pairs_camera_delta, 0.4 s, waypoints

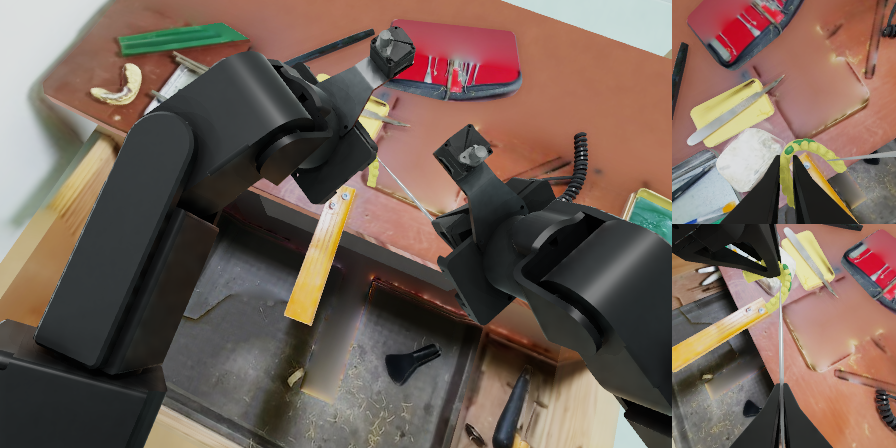R 97 3 453, -38 -20 90, 77 -61 19, 2. L 10 -76 492, 38 -3 93, 58 79 -21, 9. Camera 525, 1 -28 -96

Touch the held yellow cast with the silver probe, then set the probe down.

R: position x=-3 y=+1 z=+16 rotation rx=+0.6 ry=-0.2 rz=-0.1 grip=-2 | L: grip=-9
